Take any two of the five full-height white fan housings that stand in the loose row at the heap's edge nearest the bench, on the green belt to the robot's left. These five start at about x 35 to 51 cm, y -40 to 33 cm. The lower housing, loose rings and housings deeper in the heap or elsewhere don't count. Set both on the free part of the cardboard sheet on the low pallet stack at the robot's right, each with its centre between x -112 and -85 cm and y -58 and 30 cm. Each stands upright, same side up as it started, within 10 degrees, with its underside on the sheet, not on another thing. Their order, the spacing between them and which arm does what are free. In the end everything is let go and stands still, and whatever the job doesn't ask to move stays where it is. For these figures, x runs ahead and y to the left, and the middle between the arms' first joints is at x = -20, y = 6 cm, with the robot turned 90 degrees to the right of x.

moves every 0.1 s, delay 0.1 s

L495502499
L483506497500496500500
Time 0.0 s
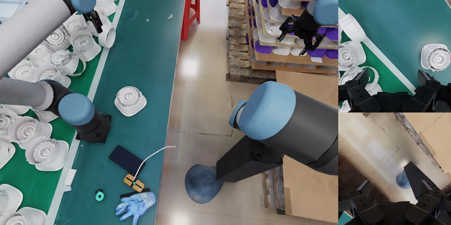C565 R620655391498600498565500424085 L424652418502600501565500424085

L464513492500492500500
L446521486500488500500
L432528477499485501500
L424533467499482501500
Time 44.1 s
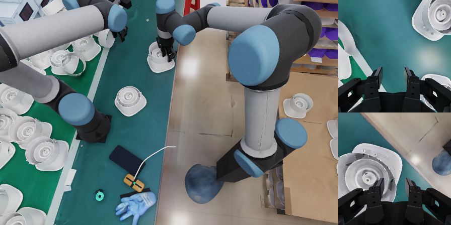C565 R498707424500600500561499421037 L442680431500600500580500439038

R500500500500500500464
R500500500500500500478
R500500500500500500492
hold
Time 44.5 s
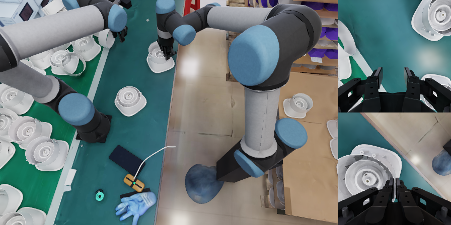C565 R498707424500600500561499421003 L442680431500600500580500439038

hold
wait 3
R511484512500502500497
R537450537500506500497
R563418556501510501497
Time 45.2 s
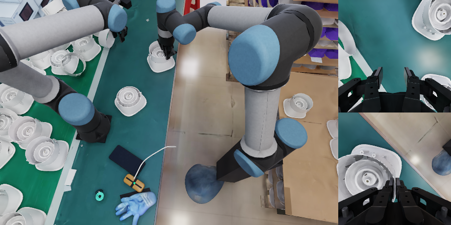C565 R500704426501600499560499420003 L442680431500600500580500439038

R563420550501510501497
R536454526501506501497
R511484508
R500496502
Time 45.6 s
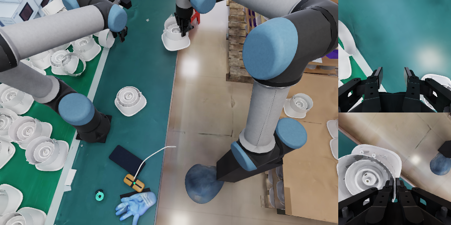C565 R518683440500600499552499415003 L442680431500600500580500439038

R500496502
R500496502
R500497501
R500497501
R500498501
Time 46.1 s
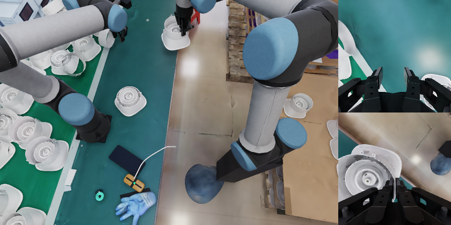C565 R518682440500600500552500415003 L442680431500600500580500439038

hold
hold
hold
R505503505500501500497
R520512518500505500497
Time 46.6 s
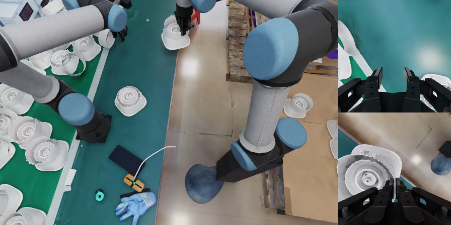C565 R518682440500600500552500415003 L442680431500600500580500439038

R543527536500512500497
R569544553500519500497
R594558563499524500497
R619569565499529499497
